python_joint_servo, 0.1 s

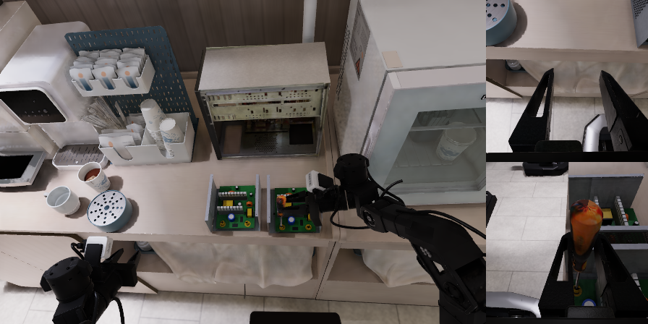R joints 26 118 -71 -17 60 -26, 348 -2 152, 1 97 -24, 100 -1 -2, 20. L joints 23 57 -37 17 -21 14, 224 358 168, 82 -2 -58, -3 -100 0, 38. Camera 0 6 845, 56 12 -82, 4 -99 -12
right.servo_j([0.458, 2.064, -1.245, -0.295, 1.041, -0.449])
right.gripper.move(0.020)
left.servo_j([0.410, 0.994, -0.640, 0.288, -0.368, 0.238])
left.gripper.move(0.038)

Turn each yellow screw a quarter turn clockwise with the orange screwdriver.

right.servo_j([0.449, 2.054, -1.310, -0.224, 1.039, -0.452])
right.gripper.move(0.000)
